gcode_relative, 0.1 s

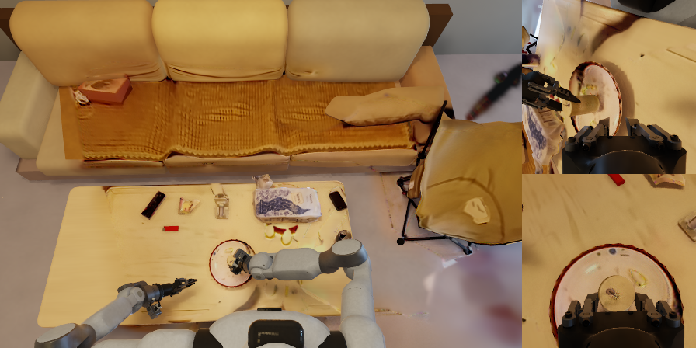R 352 146 99, 24 44 -87, 89 -46 1, 50. L 254 308 133, 32 -65 -69, -37 59 -72, 24. Camera 66 31 1598, 44 -1 -90, 1 -100 1

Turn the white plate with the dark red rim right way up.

T1 G91 G1 X0.1 Y0.1 Z-3.5 A0.0 B0.0 C0.0 S39.7
T2 G91 G1 X0.0 Y0.0 Z0.0 A0.0 B0.0 C0.0 S24.7
